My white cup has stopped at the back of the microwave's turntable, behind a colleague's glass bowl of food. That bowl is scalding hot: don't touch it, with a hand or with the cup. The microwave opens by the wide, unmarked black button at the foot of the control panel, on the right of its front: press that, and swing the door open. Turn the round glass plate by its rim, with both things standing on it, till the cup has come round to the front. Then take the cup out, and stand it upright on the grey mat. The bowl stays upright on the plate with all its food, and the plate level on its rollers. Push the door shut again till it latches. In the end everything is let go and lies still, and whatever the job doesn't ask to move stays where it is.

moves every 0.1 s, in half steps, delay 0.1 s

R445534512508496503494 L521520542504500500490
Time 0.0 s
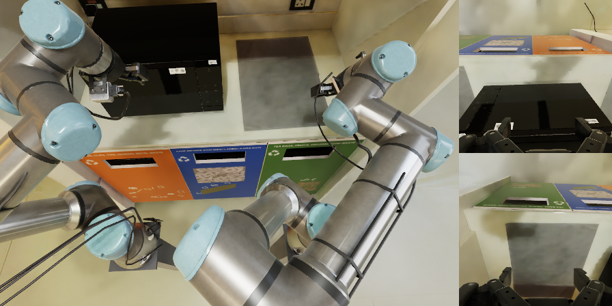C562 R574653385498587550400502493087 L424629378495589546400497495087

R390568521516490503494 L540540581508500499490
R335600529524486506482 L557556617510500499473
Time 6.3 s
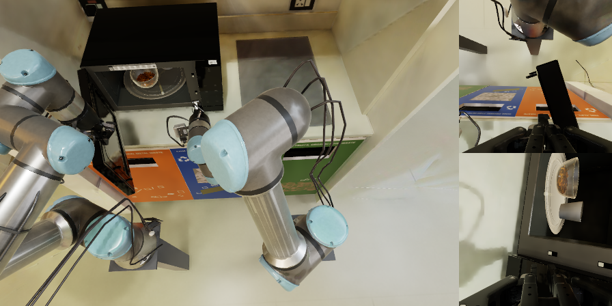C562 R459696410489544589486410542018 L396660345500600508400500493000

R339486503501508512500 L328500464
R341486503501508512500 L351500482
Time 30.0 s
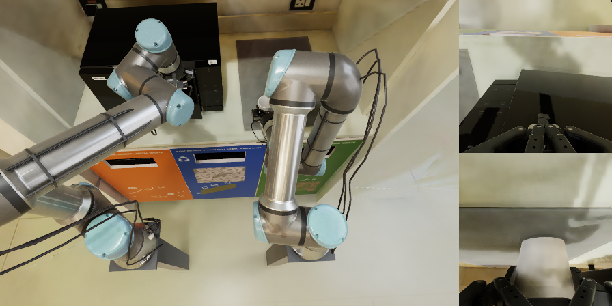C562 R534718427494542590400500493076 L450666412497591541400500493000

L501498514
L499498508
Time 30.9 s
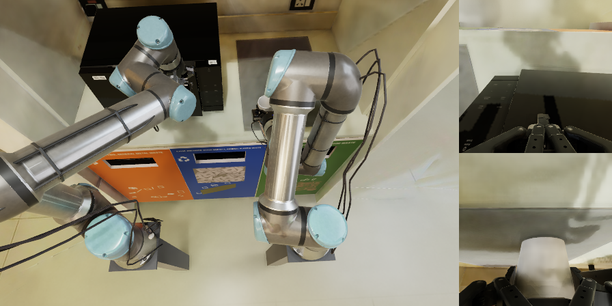C562 R534718427494542590400500493076 L451666414497591541400500493000

R500500496500500500511 L498500528
R501498488500500500511 L497500532
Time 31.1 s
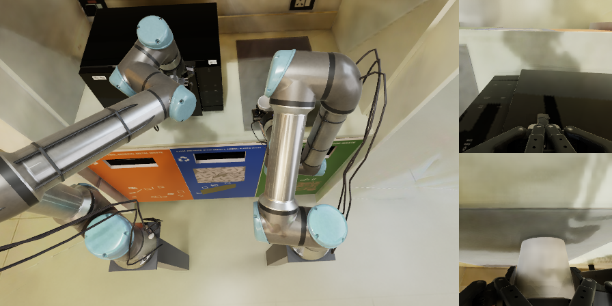C562 R534718427494542590400500493076 L451666415497591541400500493000

R501498482500500500511 L498500530
R504490450500500500511 L498500524
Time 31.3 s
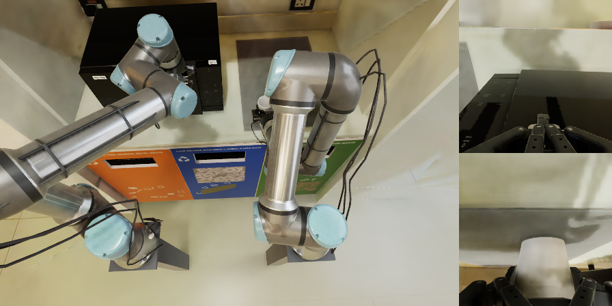C562 R534718427494542590400500493087 L450666417497591541400500493000

R506484420 L499500516
R507462386 L499500510
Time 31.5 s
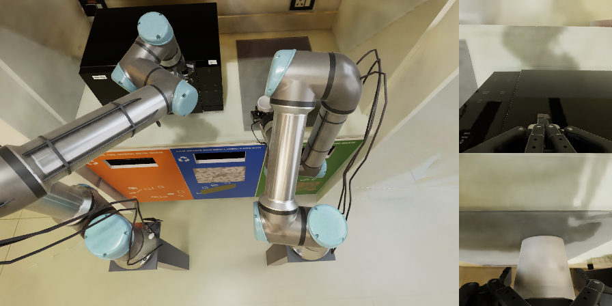C562 R534718425494542591400500493087 L450666418497591541400500493000

R507442362 L500500506
R507416364 L500500504
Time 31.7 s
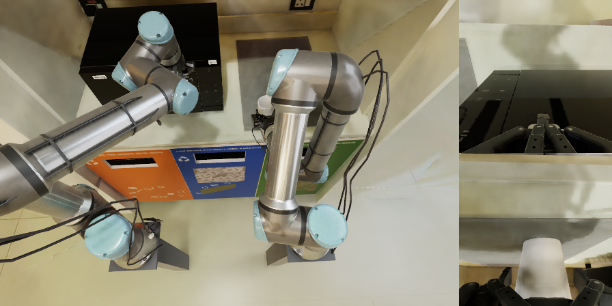C562 R535716419494542590400500493087 L450666419497591541400500493000

R504428398
R503446432
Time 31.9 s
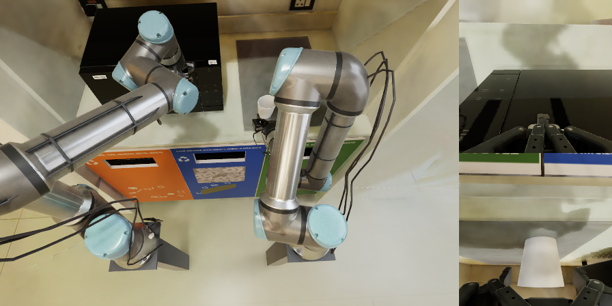C562 R535710408494542590400500493087 L450666419497591541400500493000

R501468462
R501484482
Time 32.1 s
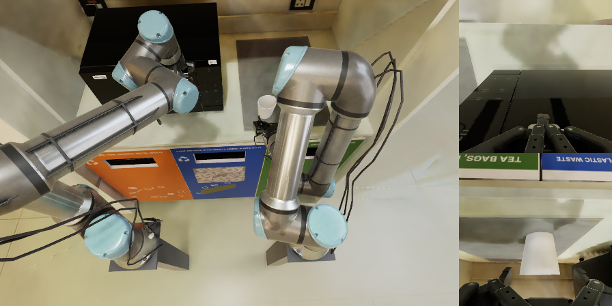C562 R535707405494542590400500493087 L450666419497591541400500493000

R501492492
R502496496
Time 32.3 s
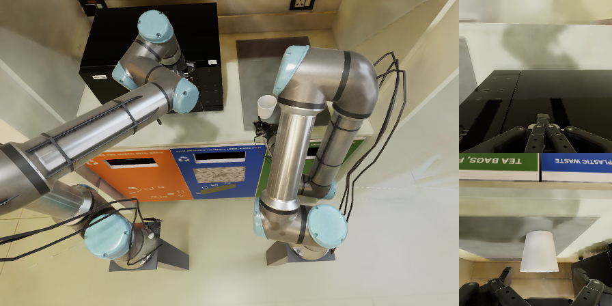C562 R535706404494542590400500493087 L450666419497591541400500493000

hold
hold
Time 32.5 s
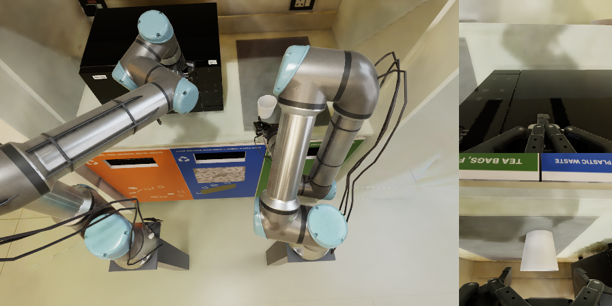C562 R535706404494542590400500493087 L450666419497591541400500493000

hold
hold
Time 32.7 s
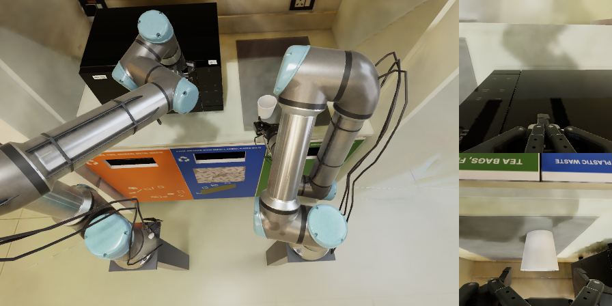C562 R536706404494542590400500493087 L450666419497591541400500493000

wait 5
R500488496 L484484445498500500500
R501476490500502500500 L471468387
R501476490 L458460344
R501480490 L450456319
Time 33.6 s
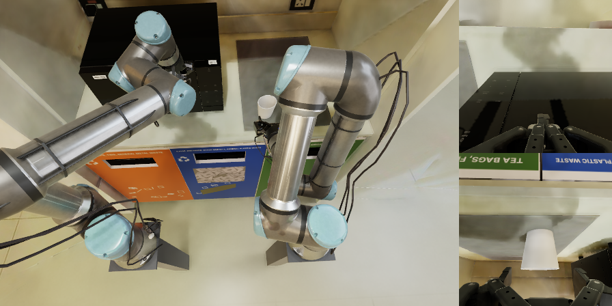C562 R536705403494542591400500494087 L449664415497591541400500493000

R499488492 L463468363
R498494496 L477480412
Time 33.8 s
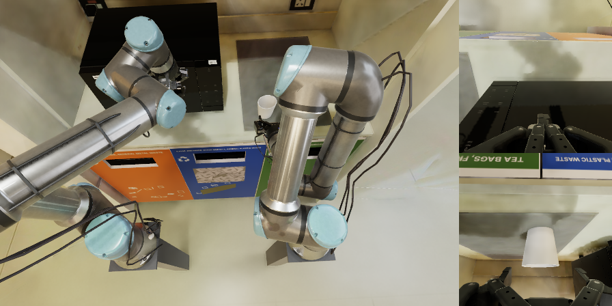C562 R536704403495542591400500494087 L446660402497591541400500493000

R498498496 L488492453
L496498480
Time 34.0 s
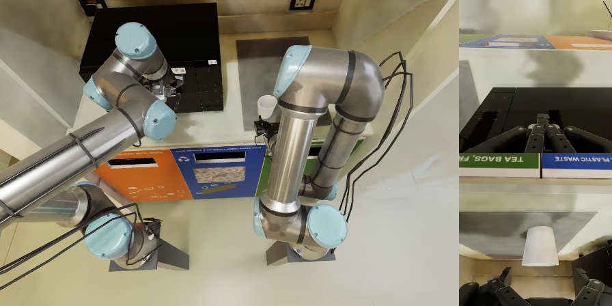C562 R536703403495542591400500494087 L444659397497591541400500493000

L499500490
L498502494
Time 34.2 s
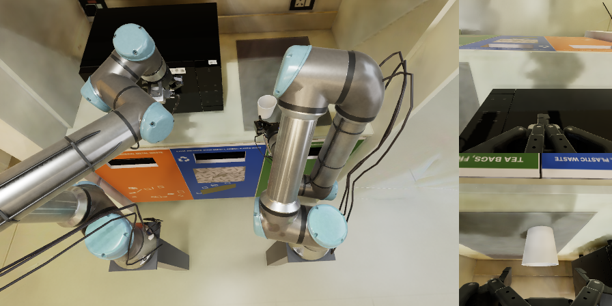C562 R536703403495542591400500494087 L444659397497591541400500493000

L498502494
L498502496
L500502496
hold
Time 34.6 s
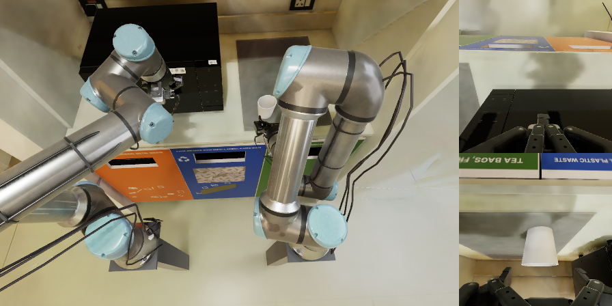C562 R536703402495542590400500494087 L444659396497591540400500493000

hold
hold
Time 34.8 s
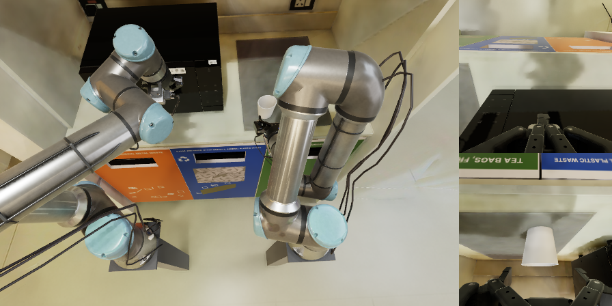C562 R536703402495542590400500494087 L444659396497591540400500493000

hold
hold
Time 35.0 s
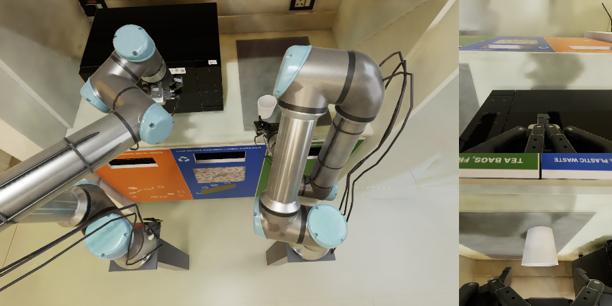C562 R536703402495542590400500494087 L444659396497592540400500493000

hold
hold
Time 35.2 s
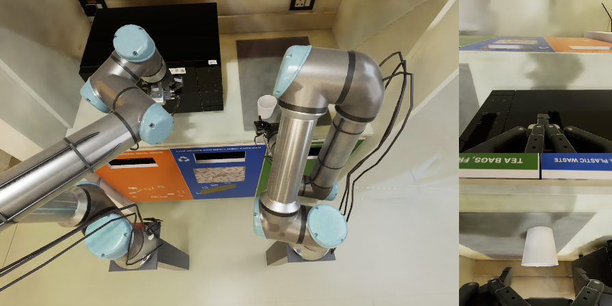C562 R536703402495542590400500494087 L444659396497592540400500493000

hold
hold
